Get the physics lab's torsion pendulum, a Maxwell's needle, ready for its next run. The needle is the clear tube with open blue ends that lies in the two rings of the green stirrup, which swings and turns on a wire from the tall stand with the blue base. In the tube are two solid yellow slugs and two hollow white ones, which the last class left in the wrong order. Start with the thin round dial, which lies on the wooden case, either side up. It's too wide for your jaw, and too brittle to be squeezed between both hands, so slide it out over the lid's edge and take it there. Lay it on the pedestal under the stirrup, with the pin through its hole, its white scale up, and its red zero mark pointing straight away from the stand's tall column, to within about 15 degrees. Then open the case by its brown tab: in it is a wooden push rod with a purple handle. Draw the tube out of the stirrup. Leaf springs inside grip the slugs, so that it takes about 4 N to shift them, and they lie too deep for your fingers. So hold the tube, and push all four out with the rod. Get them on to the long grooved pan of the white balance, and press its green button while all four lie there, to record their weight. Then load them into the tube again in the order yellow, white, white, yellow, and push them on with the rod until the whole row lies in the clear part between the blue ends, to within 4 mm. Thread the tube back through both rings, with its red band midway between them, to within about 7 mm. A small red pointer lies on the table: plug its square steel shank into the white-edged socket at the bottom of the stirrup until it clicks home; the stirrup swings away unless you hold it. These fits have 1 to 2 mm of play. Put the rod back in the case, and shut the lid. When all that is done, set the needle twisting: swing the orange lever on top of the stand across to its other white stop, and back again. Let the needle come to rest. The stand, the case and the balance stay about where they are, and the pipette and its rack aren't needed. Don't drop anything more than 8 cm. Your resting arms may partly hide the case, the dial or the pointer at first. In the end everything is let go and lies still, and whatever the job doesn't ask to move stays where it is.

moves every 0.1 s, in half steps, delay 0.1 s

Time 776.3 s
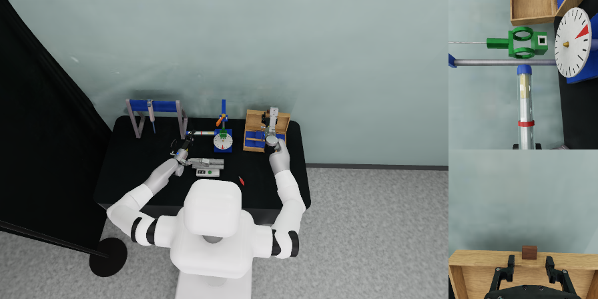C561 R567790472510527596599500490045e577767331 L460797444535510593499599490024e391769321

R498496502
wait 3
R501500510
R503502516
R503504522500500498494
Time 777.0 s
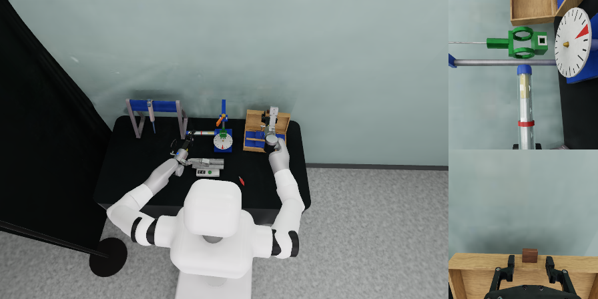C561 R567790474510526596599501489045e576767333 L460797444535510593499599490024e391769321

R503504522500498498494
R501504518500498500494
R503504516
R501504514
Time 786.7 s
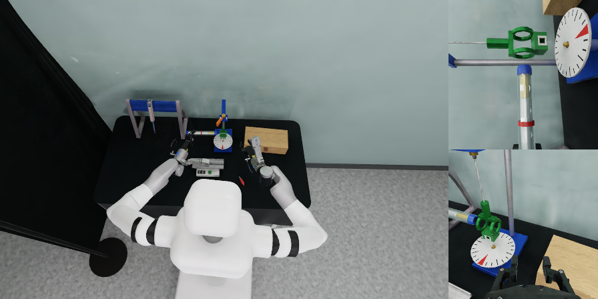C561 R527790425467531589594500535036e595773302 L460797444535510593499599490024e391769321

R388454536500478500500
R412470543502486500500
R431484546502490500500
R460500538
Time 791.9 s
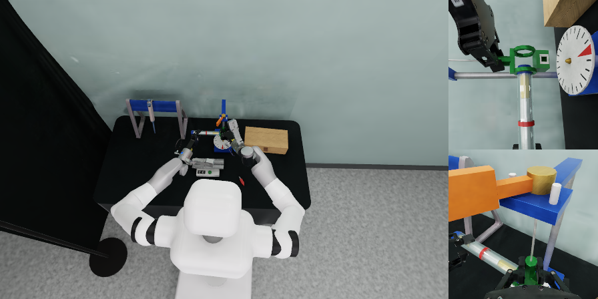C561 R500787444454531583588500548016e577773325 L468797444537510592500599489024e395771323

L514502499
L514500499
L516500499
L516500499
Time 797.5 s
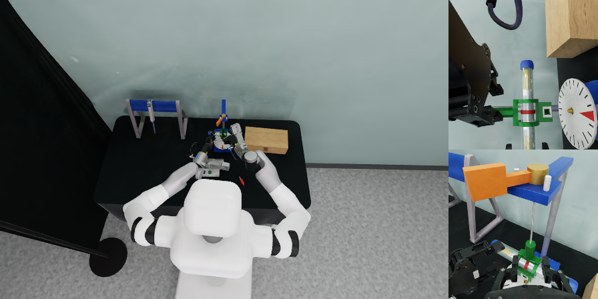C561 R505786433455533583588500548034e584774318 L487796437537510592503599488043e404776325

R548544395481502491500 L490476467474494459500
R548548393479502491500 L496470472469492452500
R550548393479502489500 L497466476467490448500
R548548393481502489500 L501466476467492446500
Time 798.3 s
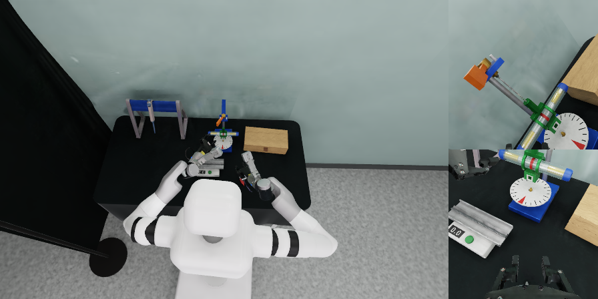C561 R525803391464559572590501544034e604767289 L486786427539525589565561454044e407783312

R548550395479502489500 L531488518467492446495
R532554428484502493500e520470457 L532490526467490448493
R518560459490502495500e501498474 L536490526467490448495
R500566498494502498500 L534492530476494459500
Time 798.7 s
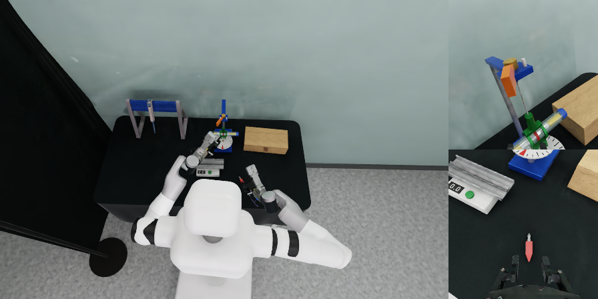C561 R532813375469569565590500543034e610760279 L492784430544530584584519449037e421788312

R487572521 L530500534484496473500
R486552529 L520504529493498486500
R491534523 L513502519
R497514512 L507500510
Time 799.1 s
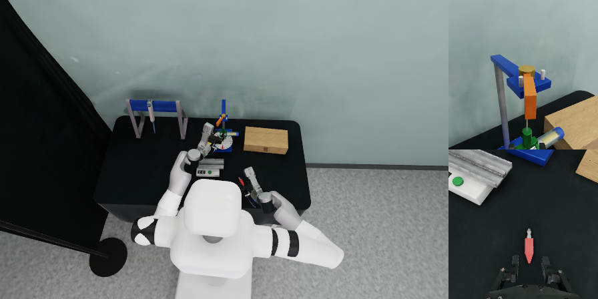C561 R531825378469571564590500543034e606766280 L497784436547531583587500450036e430788315

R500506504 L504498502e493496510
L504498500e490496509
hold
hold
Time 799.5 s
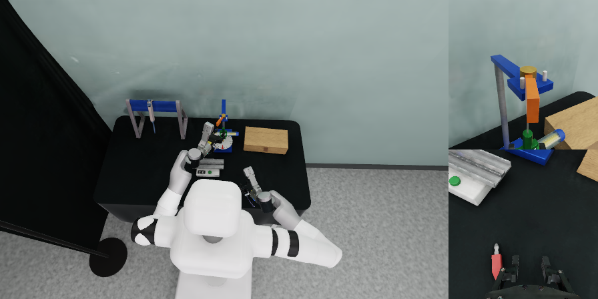C561 R530826378470571564590501543034e605767281 L498784437547531583587500450036e430788316

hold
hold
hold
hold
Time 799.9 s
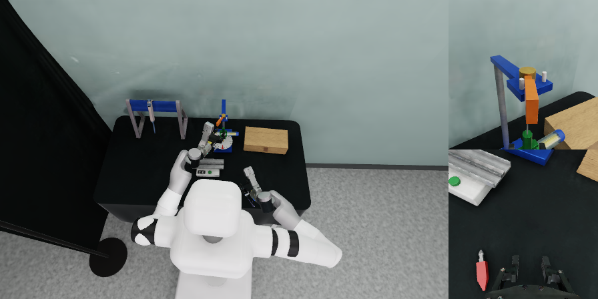C561 R530826379470571564590501543034e605767281 L498784437547531583587500450036e430788316

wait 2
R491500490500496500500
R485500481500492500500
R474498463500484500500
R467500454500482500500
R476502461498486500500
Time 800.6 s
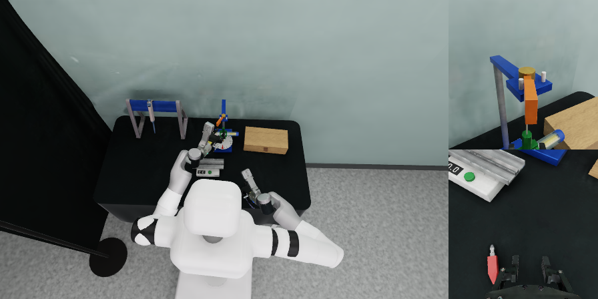C561 R527826374465570562587500549034e607765281 L498784437548531582587500450036e430788316

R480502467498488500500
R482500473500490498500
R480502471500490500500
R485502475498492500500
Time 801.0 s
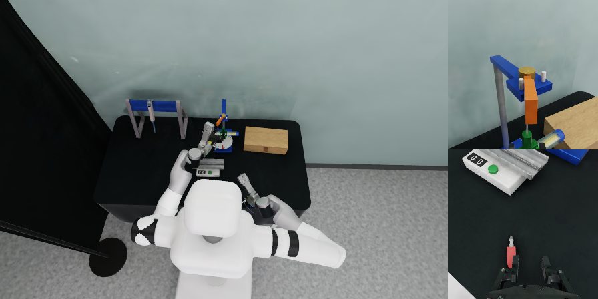C561 R523826369460570559583500556034e608763280 L498784437548531582587500450036e430788316

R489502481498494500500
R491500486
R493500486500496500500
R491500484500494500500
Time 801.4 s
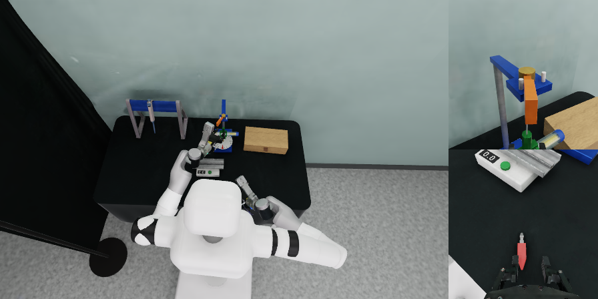C561 R520826366458571557580500559034e608762280 L498784437548531582587500450036e430788316

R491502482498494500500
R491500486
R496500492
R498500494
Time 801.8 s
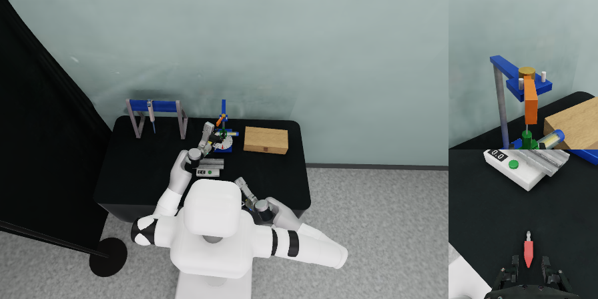C561 R519826363456571555579500562034e609762280 L498784437548531582587500450036e430788316

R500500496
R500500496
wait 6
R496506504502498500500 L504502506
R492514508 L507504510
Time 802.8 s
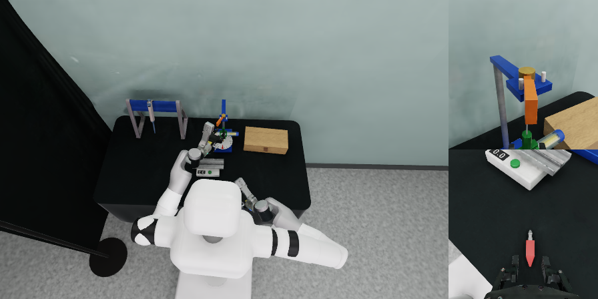C561 R519826363456571555578500562034e609762280 L498784437548531582587500450036e430788317

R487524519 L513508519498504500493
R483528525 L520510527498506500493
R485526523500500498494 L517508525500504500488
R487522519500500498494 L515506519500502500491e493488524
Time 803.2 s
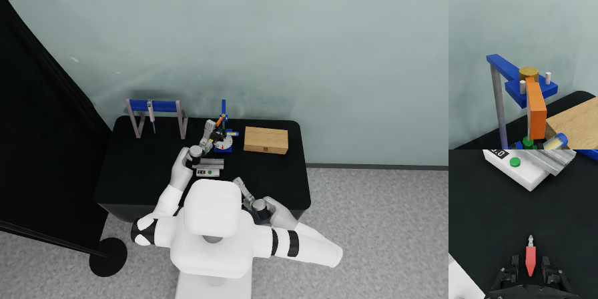C561 R516831366456571555578500563033e606766281 L500786441549531581586500448029e430786320

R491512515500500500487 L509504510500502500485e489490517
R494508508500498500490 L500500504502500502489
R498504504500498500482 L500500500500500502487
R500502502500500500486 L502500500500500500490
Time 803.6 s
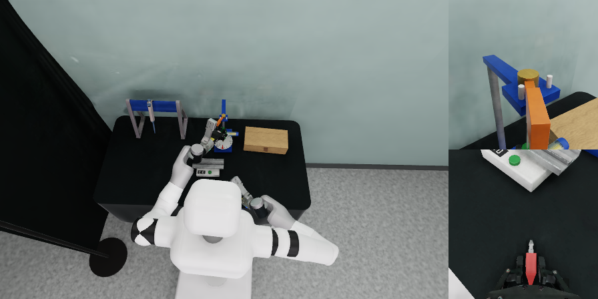C561 R515833368456571555578500563018e604769283 L502786443550531581585500448016e430785323

R498500502500500500492 L502500500500500500491
R498500502500500500495 L500500500500500500491
R500500502500500502495
R500500502500500500494
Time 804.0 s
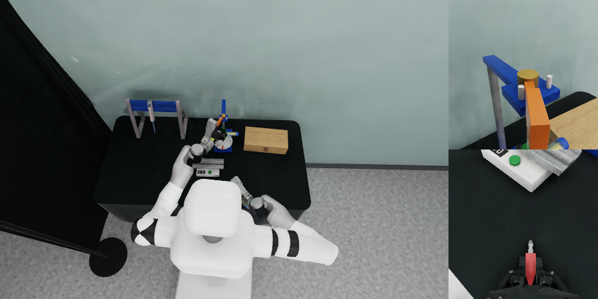C561 R515833368456571555578500563014e603769283 L502786443550531581585500448016e430785323

R502500500500500500487
hold
hold
hold
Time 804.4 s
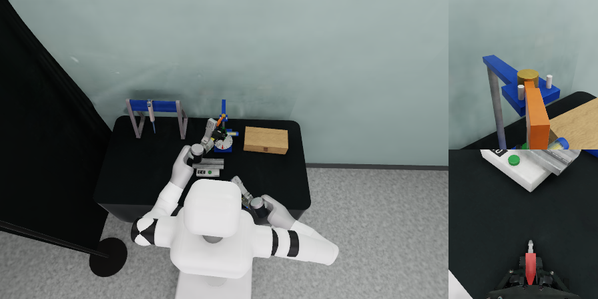C561 R515834368456571555578500563014e604769283 L502786443550531581585500448016e430785323

hold
R498498500
R500496500
R500486500
R500480500
R500478502 Le488496507
R500482502 Le486496507
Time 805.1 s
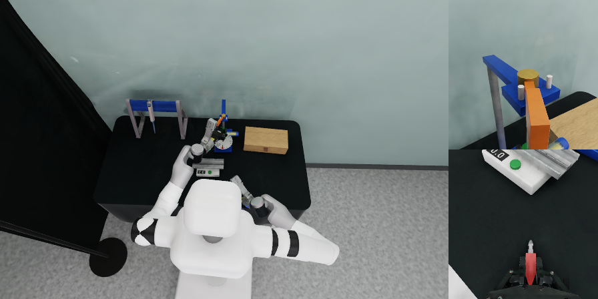C561 R515831368455571554577500563014e604768283 L502786443550531581585499448016e430785323

R500488502
R502488502
R502484502
R502482502
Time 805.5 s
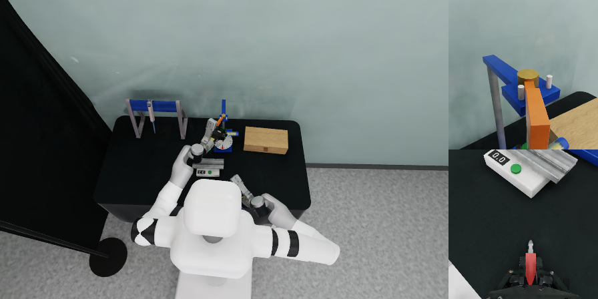C561 R515829368455571554577500563014e605768283 L502786443550531581585500448016e428784324

R500488502
R500494502
hold
hold
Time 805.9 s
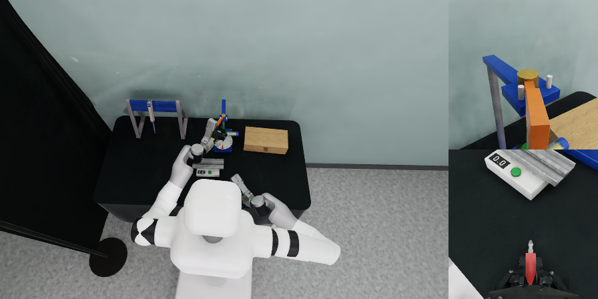C561 R515827368455571554577500563014e605767283 L502786443550531581585500448016e428784324

hold
R497490512497504510490
R493484524495508518490
R491472547490516535490
R483462559483520551490
R486456571483522555490
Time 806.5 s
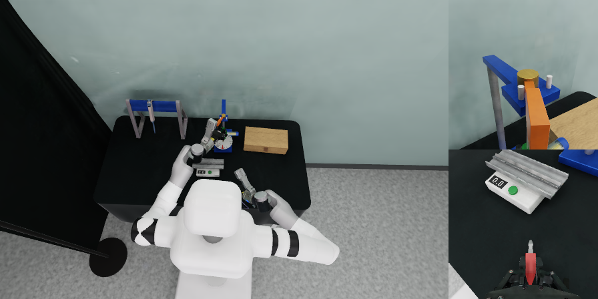C561 R511822373445565553580521557014e603769284 L502786443550531581585500448016e428784324

R486456573483522555490
R484454575481522557490
R484456575481524557490
R484466579483524555490
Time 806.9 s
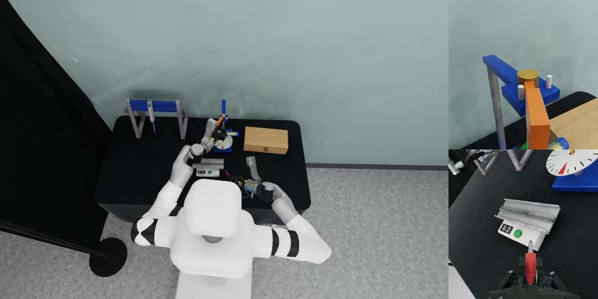C561 R507813387430546554570560539014e597775286 L502786443550531581585500448016e428784324

R484476579481522555490
R485484581481524557490
R485486583481524557490
R483490581479522557490
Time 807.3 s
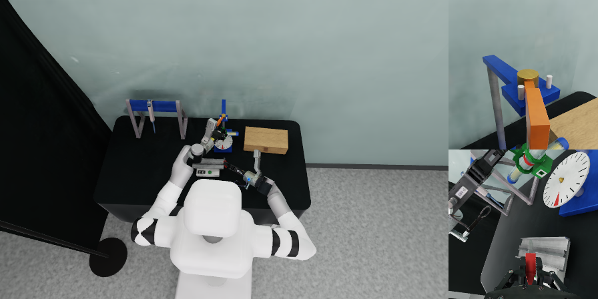C561 R503807402425523562543589519014e585783290 L502786443550531581585500448016e428784324

R485488583481522557490
R486490579483520549490
R488494573484518541490
R494492564493510524490
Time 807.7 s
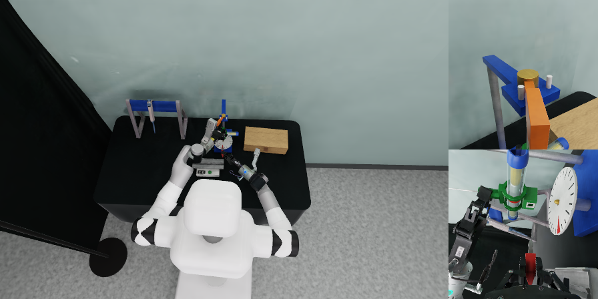C561 R500805418429504571507600502014e571788297 L502786443550531581585500448016e428784324

R497498554498504508490
R502496540
R499496526
R501500512
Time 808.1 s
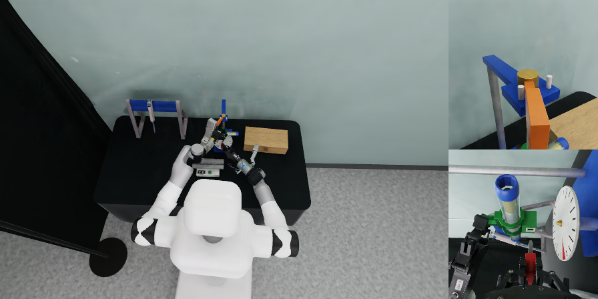C561 R499805427432500573500600500014e565788304 L502786443550531581585500448016e428784324

R500500504
hold
hold
R500500504
R502500506500496500490
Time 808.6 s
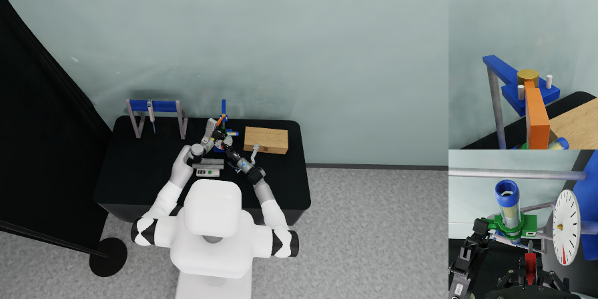C561 R500804428432500573500600500014e565788306 L502786443550531581585500448016e428784324

R503500510
R505500514500496500490
R501500514
R501500516
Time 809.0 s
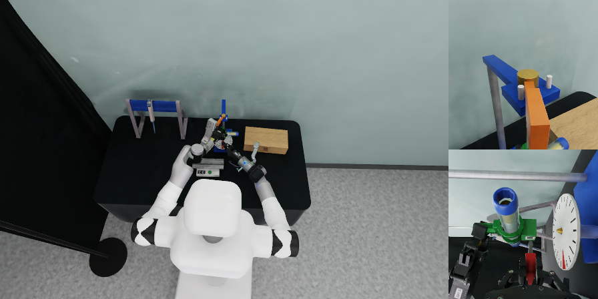C561 R500805430430500571500600500014e565787309 L502786443550531581585500448016e428784324

R499500510
R499500510
R499500512
R499500512
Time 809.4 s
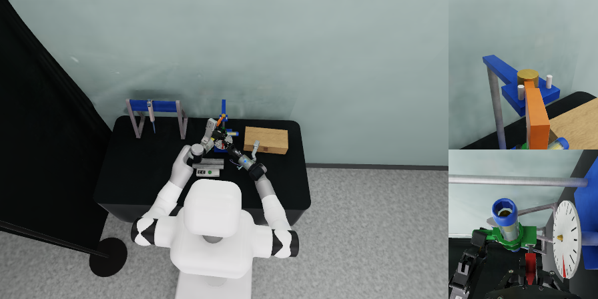C561 R501805433430500571500600500014e565786311 L502786443550531581585500448016e428784324

R497500510
R499500510
R499500512
R499500512
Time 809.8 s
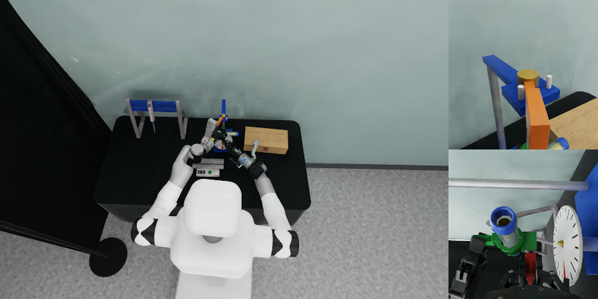C561 R500805435429500571500600500014e564785314 L502786443550531581585500448016e428784324

R499500512
R499500510
R500500500
R500500500 L504502496
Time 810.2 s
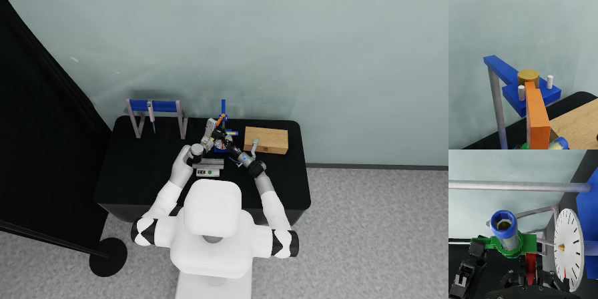C561 R500805436429500570499600500014e563784315 L501786443549531581585500448016e428784324

L504502496
L504502498
L504500498
L504502498
L504502498
L504500498
L504500498
L504502498
R500500502500500500514 L504502498
R500500502500500500509 L504502498
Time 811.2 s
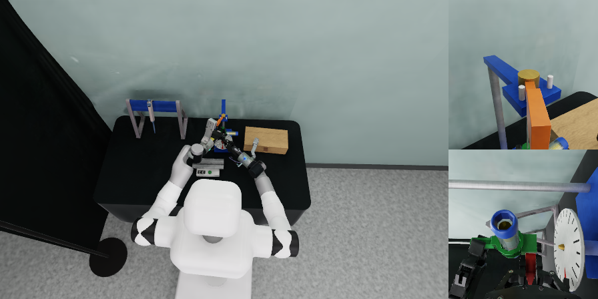C561 R500805436429500571500600500014e563784315 L502786443549531581585500448016e428784324

R500500500500500500506 L504500498
hold
hold
hold
R506500494500500500512
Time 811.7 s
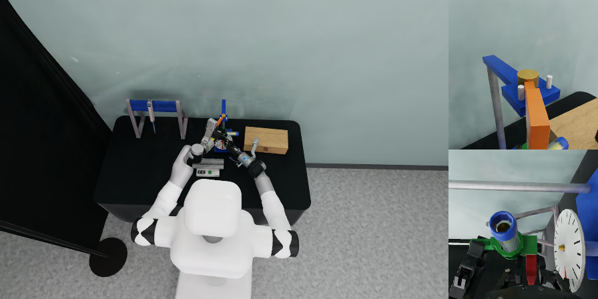C561 R500804436429500571500600500022e563784315 L502786443550531581585500448016e428784324

R511500487500500500512
R530502472500500500509
R544502457
R557496447 L498500498500500500514
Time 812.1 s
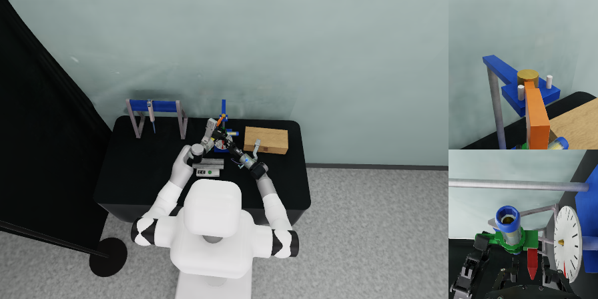C561 R503804433429499571500600500033e566785311 L502786443550531581585500448016e428784324

R559488439 L498500498500500500509
R562480436 L489494487500500500512
R562478434 L478488473500500500505
R551482447 L463466456
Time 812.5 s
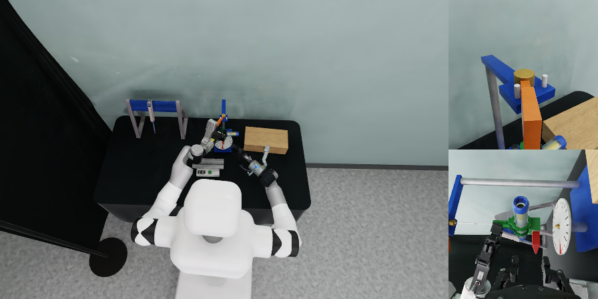C561 R515801421429500571499600500034e575787299 L502786440550531580585500447027e427785322

R538488460 L457448446
R519496477 L455418440504496500500
R508500492 L456402438506494500500e473504476
L467392440516486493500e494512462
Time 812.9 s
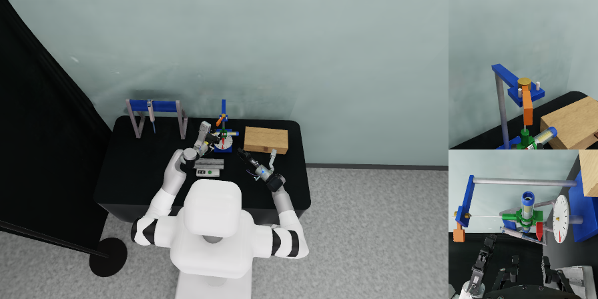C561 R522799414429500571500600500034e580786291 L494774429549531581586500448029e422787316

L475394441525476489500
L494430464519480487500
L510458491513488489500
L509484512508494496500
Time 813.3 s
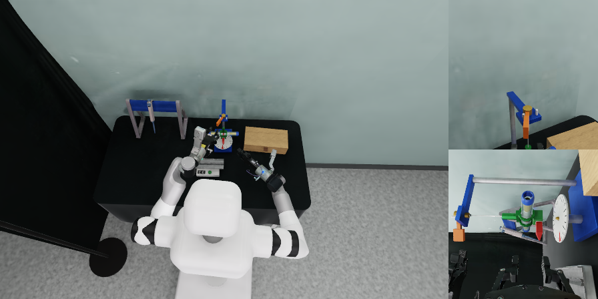C561 R522799414429500571500600500034e580786291 L490756421539516591592500460029e425789309

L511500517
L503502514
L500498506
hold
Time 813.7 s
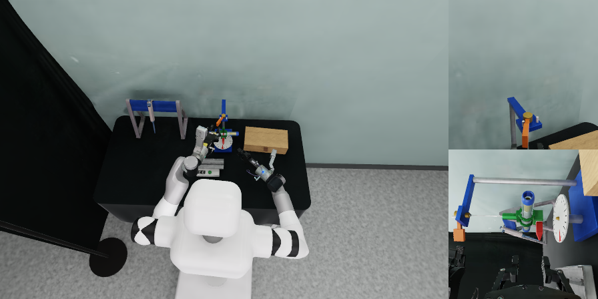C561 R522799414429500571500600500034e580786291 L492755423538514591592500462029e427789310

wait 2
L500500508
L503502514
L507502524
L512504529
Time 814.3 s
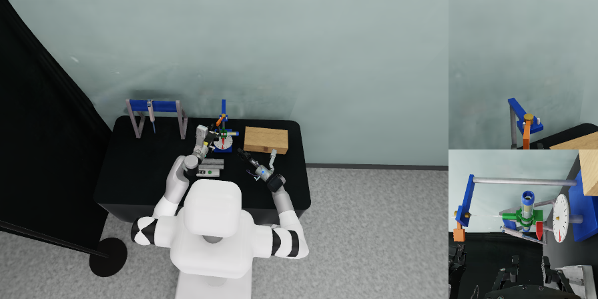C561 R522799414429500571500600500034e581786291 L492755425538514591592500462029e428789311

L517502525
L521502519500498500500
L526500507500492498500
L532500494500486498500e529498508
